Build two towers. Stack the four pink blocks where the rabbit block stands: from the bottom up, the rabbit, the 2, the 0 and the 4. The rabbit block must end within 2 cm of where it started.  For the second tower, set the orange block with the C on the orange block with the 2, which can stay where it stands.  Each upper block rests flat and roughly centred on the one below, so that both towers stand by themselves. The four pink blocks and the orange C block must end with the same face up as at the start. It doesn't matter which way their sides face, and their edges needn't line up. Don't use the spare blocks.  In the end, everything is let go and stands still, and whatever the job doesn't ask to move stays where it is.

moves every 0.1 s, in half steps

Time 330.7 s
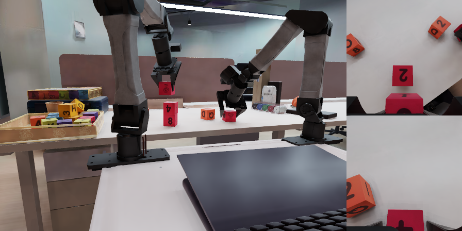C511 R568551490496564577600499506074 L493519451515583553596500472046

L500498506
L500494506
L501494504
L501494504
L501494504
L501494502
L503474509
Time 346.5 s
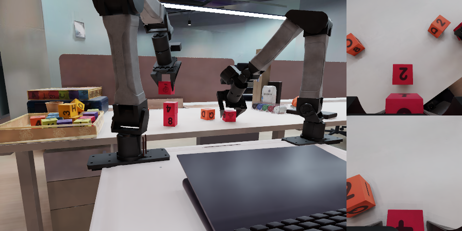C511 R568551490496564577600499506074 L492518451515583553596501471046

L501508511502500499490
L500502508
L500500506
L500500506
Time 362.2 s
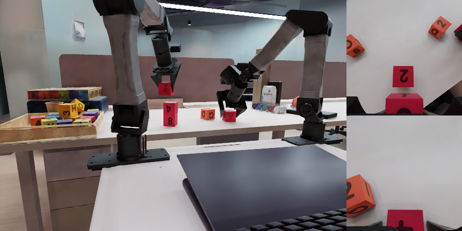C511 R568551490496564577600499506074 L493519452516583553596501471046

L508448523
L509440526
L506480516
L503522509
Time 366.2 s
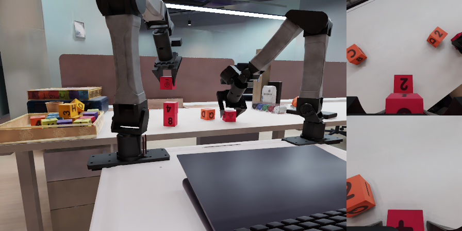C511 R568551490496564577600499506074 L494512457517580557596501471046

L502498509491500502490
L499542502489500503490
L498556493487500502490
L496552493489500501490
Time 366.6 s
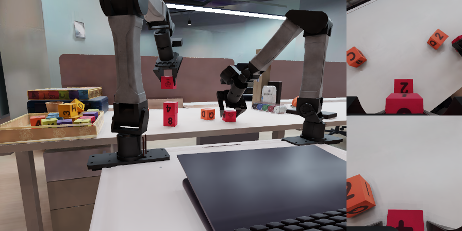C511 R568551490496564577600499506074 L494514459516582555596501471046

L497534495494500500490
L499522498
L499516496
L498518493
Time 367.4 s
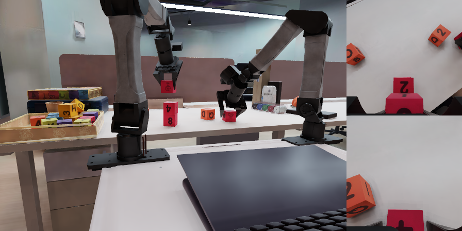C511 R568551490496564577600499506074 L494517459516583554596500471046

L499504498
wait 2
L496480478
L490462457
L487456448
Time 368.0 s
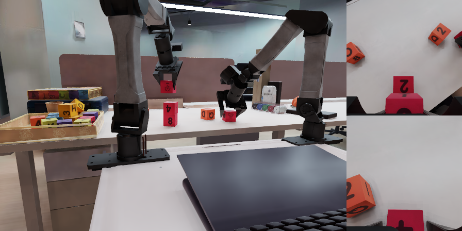C511 R568551490496564577600499506074 L494516457516583554596500471046

L486454443
L489476461504500499490
L492502477506500500490
L494514484
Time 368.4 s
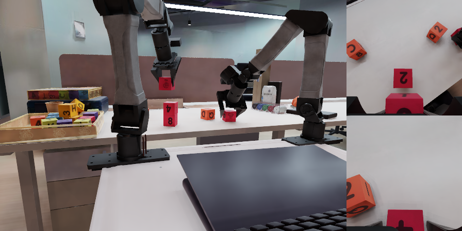C511 R568551490496564577600499506074 L493515452516582554596501471046

L496506493507500498490
L499502504506500500490
L501508511502500501490
L502504509
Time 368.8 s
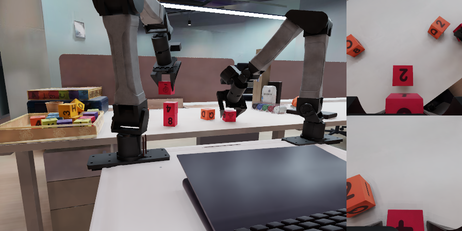C511 R568551490496564577600499506074 L492518451516583554596500471046

L500504506
L499502504
hold
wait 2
L502482509
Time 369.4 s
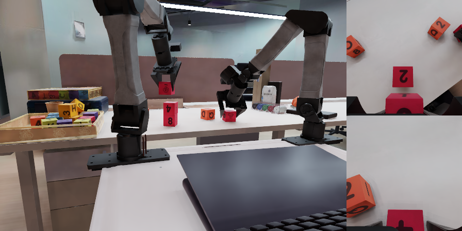C511 R568551490496564577600499506074 L493518452516583554596500471046

L504462516
L505450525
L506440527
L504478520
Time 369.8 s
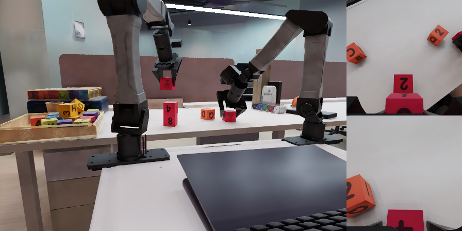C511 R568551490496564577600499506074 L494514456516582555596501471046

L504520514
L503536505
L501534504
L501516504
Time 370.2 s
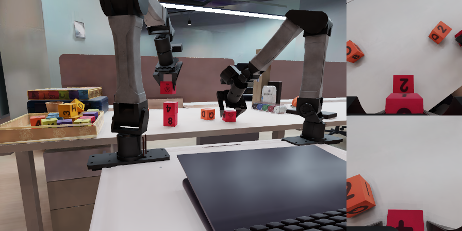C511 R568551490496564577600499506074 L494518457516584553596500471046

L502502507
L502496507
L501498504
hold
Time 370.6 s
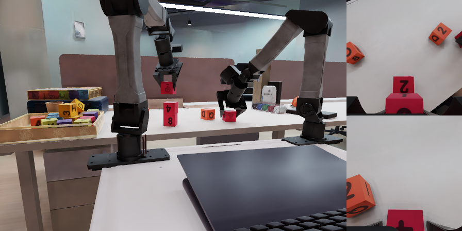C511 R568551490496564577600499506074 L494518458516583554596500471046

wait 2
L496468486504500499490
L492436470509500498490
L491430462507500498490
L488424457507500498490
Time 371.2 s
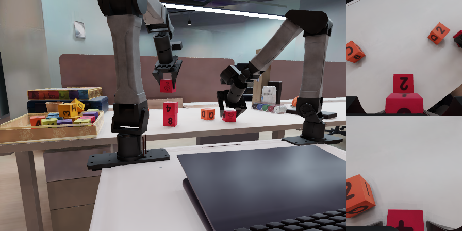C511 R568551490496564577600499506074 L494516456516583554596500471046

L491460466507500498490
L491498474507500498490
L492514479
L494514484
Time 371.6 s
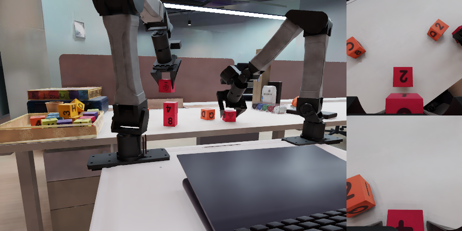C511 R568551490496564577600499506074 L492517451516583554596500471046

L498508501504500499490
L499510510502500501490
L500506508
L498502506
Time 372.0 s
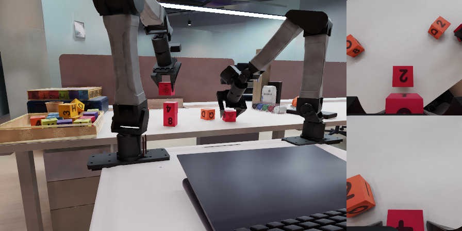C511 R568551490496564577600499506074 L493519452516583554596500471046

L499500504
hold
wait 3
L500478508
L502458515
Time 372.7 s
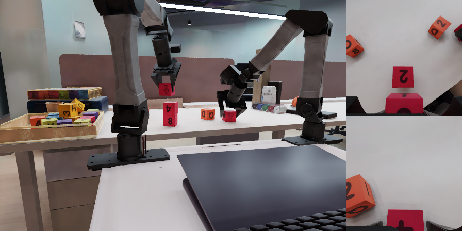C511 R568551490496564577600499506074 L493519452516583553596500471046

L503444524
L505438525
L503478518
L501522511
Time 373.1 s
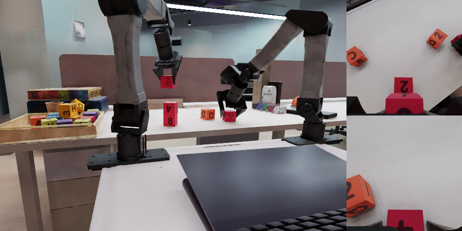C511 R568551490496564577600499506074 L494513458516581556596501471046

L499538502493500502490
L499538502
L499520502
L501504504
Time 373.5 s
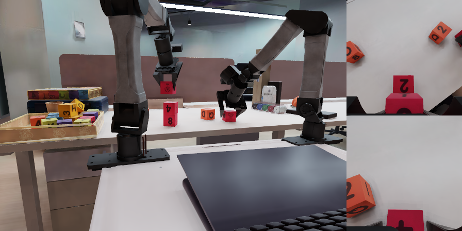C511 R568551490496564577600499506074 L494518458516583553596501471046

L501498504
hold
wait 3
L496470484504500499490
L492438470507500496490
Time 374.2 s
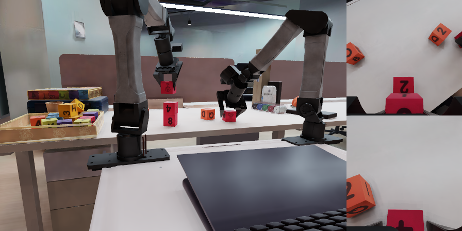C511 R568551490496564577600499506074 L494518458516583554596501471046

L489432461507500496490
L487430454507500498490
L488464465507500498490
L491502474
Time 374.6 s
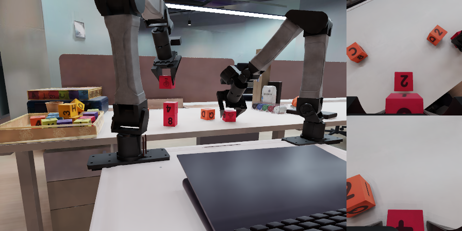C511 R568551490496564577600499506074 L493512454516581556596501471046

L494516479504498499490
L494518484
L499510498502498499490
L502508509501498498490
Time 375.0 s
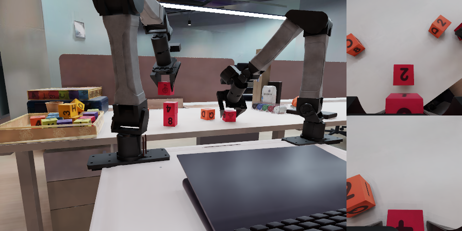C511 R568551490496564577600499506074 L492518451516583553596501471046

L502502509
L501504504
hold
hold
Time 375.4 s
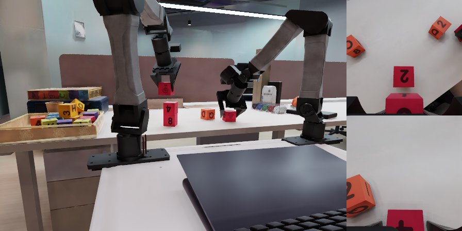C511 R568551490496564577600499506074 L492519452516583554596501471046

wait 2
L502482507
L504460514
L506448521
L507440525
L507478519
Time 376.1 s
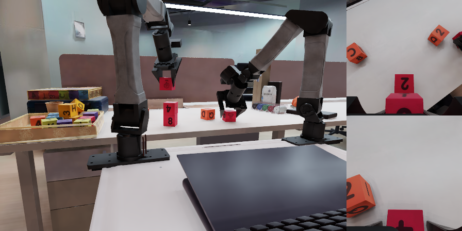C511 R568551490496564577600499506074 L493514456516582555596501471046

L507520512
L505536504
L505534504
L506516502
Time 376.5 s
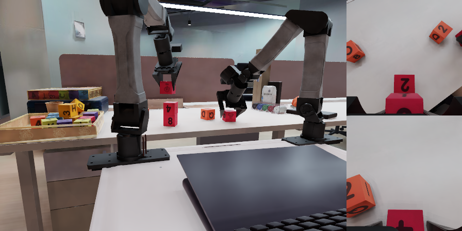C511 R568551490496564577600499506074 L493518457515584553596501471046

L506502506
L506496506
L506498502
L504498499
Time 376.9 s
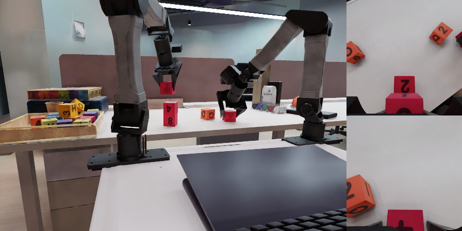C511 R568551490496564577600499506074 L494518458516583554596501471046

L504500499
L504500499
hold
hold
